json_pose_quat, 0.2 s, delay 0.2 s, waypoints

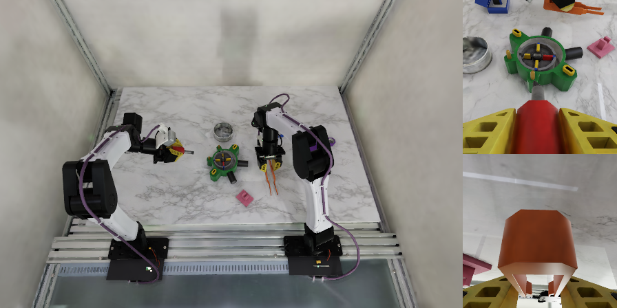R 281 -168 57, -45 -5 -89, 15 -99 -2, 30. L 312 168 149, 12 -87 -48, -99 -14 1, 30. Camera -171 -4 943, 51 -2 -86, -1 -100 1
{"right": {"position": [0.281, -0.168, 0.057], "rotation": [0.007, 0.970, 0.074, -0.231], "gripper": 0.030}, "left": {"position": [0.312, 0.168, 0.149], "rotation": [0.339, 0.651, -0.561, 0.383], "gripper": 0.030}}

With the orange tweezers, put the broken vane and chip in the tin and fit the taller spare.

{"right": {"position": [0.302, -0.152, 0.127], "rotation": [0.019, 0.990, 0.112, -0.086], "gripper": 0.029}, "left": {"position": [0.311, 0.168, 0.149], "rotation": [0.338, 0.653, -0.560, 0.381], "gripper": 0.000}}
